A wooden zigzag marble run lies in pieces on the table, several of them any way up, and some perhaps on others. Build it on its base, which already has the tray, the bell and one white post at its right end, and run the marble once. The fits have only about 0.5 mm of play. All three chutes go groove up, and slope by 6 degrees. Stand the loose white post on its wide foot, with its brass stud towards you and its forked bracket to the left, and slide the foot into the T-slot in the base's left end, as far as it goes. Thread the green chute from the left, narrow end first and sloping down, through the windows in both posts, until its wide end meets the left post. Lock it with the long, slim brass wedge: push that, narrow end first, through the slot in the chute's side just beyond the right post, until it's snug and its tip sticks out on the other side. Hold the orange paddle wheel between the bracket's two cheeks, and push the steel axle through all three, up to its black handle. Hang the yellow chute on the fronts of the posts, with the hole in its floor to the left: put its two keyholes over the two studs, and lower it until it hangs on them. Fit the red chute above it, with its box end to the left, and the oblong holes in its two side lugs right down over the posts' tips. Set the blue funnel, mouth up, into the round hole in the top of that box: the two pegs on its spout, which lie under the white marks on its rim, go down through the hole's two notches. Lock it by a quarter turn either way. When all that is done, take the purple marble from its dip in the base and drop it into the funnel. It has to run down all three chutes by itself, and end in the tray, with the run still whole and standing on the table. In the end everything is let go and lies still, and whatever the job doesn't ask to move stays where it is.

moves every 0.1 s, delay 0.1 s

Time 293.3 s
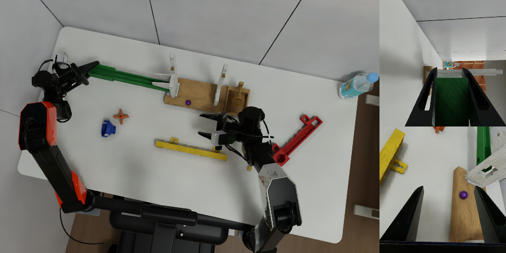C580 R509736294409531529510449586057 L423735349582507556510401497030

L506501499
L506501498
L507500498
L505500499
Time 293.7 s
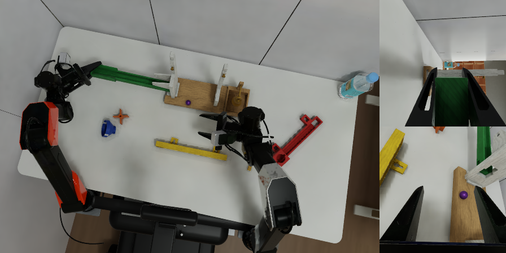C580 R509736294409531529510449586057 L425736348582507556510401497030

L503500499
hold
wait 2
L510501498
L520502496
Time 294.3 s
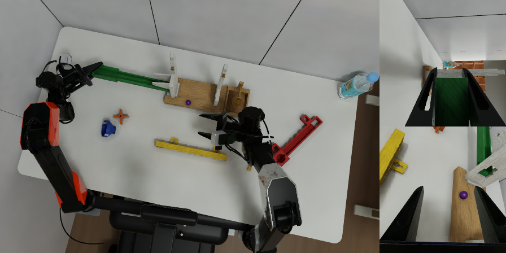C580 R509736294409531529510449586057 L426736348582507556510401497030

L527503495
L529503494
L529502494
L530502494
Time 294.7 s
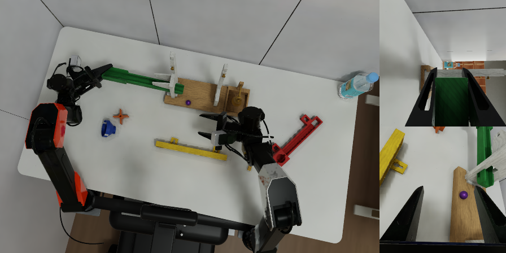C580 R509736294409531529510449586057 L436737346582507557510401498030

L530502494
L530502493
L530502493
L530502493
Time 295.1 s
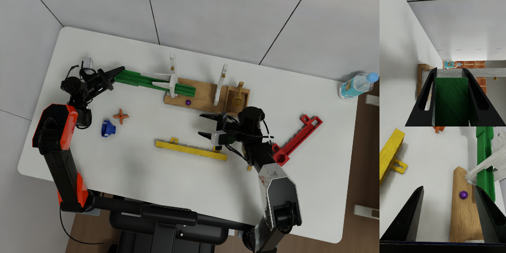C580 R509736294409531529510449586057 L445738344582507557510401498030

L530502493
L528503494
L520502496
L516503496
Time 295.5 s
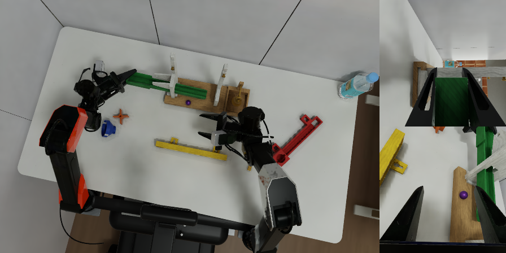C580 R509736294409531529510449586057 L455739342582507557510401498030

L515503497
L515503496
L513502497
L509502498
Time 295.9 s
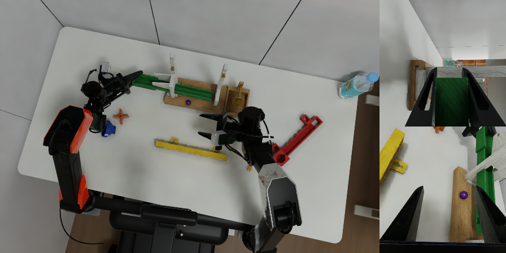C580 R509736294409531529510449586057 L460739341582507557510401498030

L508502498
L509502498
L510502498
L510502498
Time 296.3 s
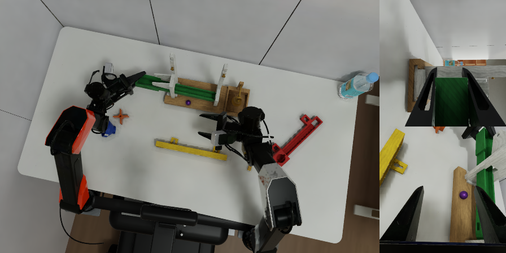C580 R509736294409531529510449586057 L463740340582507557511401498030

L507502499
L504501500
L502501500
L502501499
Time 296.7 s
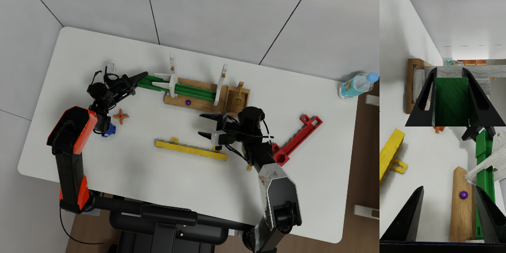C580 R509736294409531529510449586057 L464740340582507557511401497030

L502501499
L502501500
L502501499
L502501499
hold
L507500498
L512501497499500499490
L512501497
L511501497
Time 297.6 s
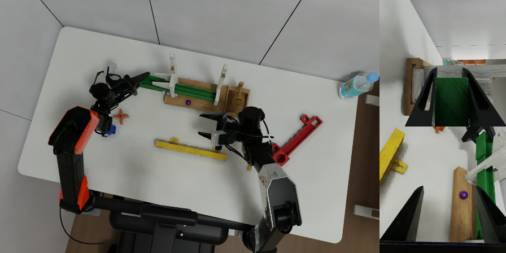C580 R509736294409531529510449586057 L467740339582507557510401498030

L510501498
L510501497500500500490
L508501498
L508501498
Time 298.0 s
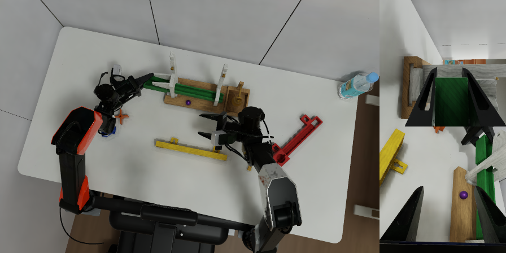C580 R509736294409531529510449586057 L470741339582507557510401498030

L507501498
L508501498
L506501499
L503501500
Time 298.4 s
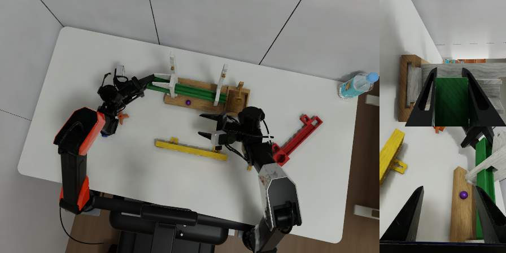C580 R509736294409531529510449586057 L472741338582507557510401498030

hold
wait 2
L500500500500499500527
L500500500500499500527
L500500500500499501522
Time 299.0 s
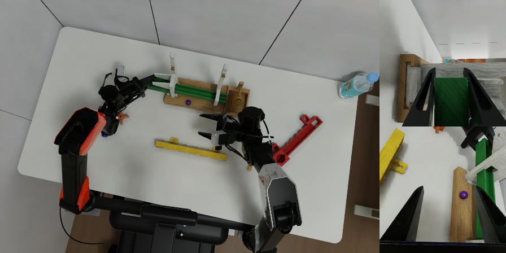C580 R509736294409531529510449586057 L474741337582507556510401497051

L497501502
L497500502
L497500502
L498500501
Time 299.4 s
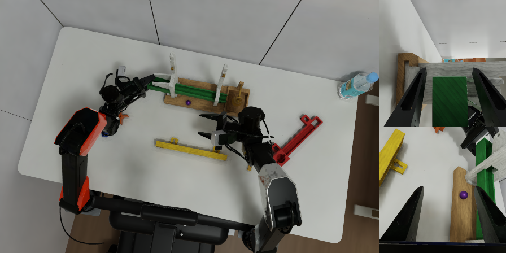C580 R509736294409531529510449586057 L474740338582507557510401497055

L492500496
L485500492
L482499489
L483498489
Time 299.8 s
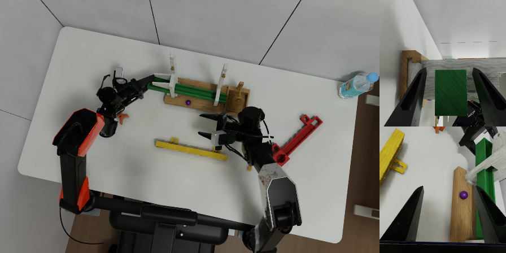C580 R509736294409531529510449586057 L470741335582507557510401498055

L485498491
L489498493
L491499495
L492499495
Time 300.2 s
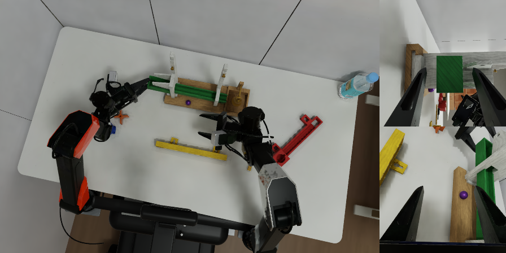C580 R509736294409531529510449586057 L466740333581507558510401498055

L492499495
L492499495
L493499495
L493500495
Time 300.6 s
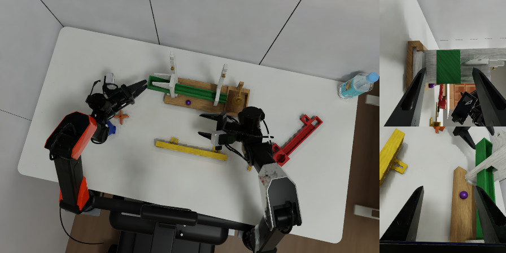C580 R509736294409531529510449586057 L463740331581507558510401498055

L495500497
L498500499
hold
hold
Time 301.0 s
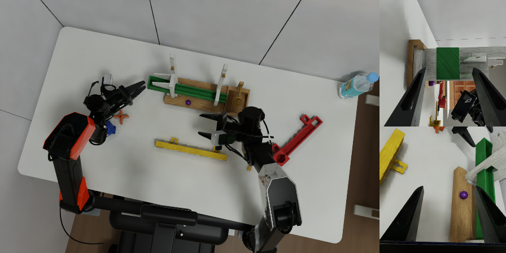C580 R509736294409531529510449586057 L462740330581507558510401498055

hold
R503502497502500496475 L496499490499499503500
R505503494504500492475 L493497481497498507500
R507502491505499489486 L505489475498496507500
R507500489506498488500 L518479473501496505500
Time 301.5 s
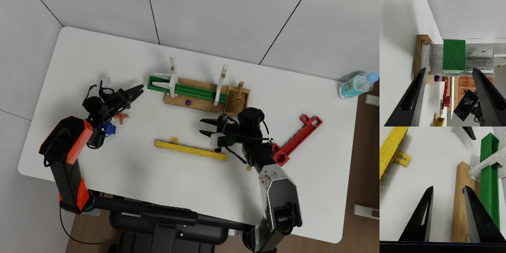C580 R511739292412539529503445583033 L460741326577516562519402503055

R506499491504498490500 L524480473502500503500
R506499491504497491500 L526480472500500502500
R508500490505497489500 L526482472499497503500
R509500489505497489500 L529479469499498503500
